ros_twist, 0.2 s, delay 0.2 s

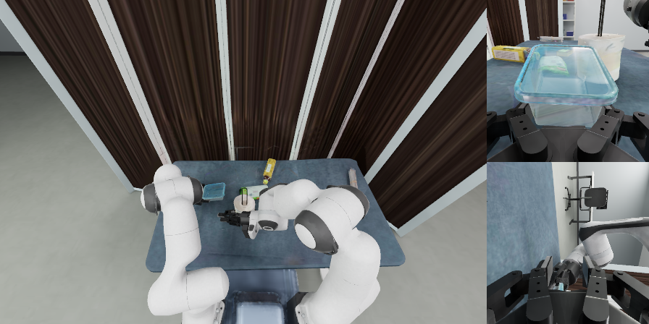R 358 196 142, 14 96 -23, 4 23 97, 38. L 544 303 55, 4 -98 -22, -100 -4 0, 72. Camera -128 72 1120, 67 2 -75, 4 -100 0

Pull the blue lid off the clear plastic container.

right_twist: {linear: {x: 0.000, y: 0.000, z: 0.000}, angular: {x: 0.00, y: 0.00, z: 0.00}}
right_gripper: {position: 0.038}
left_twist: {linear: {x: -0.131, y: 0.036, z: 0.016}, angular: {x: -0.06, y: 0.02, z: -0.15}}
left_gripper: {position: 0.032}
